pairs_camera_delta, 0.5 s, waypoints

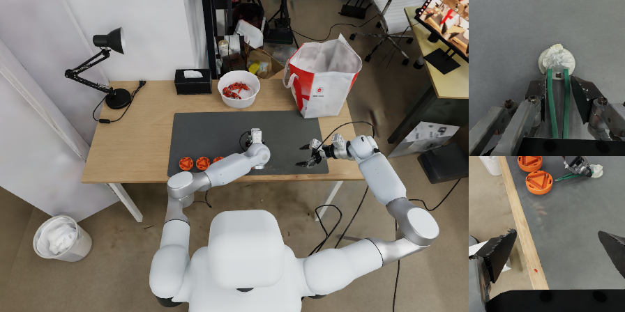R 292 4 1314, -69 14 71, 33 -81 48, 88. L 100 -84 1494, -1 -25 97, 100 -2 0, 29. Camera 1262, -1 -51 -86

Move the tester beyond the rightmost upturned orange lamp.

R: position x=+0 y=+0 z=+0 grip=+1 | L: position x=+3 y=-1 z=-2 rotation rx=+0.0 ry=+0.0 rz=+0.1 grip=+21
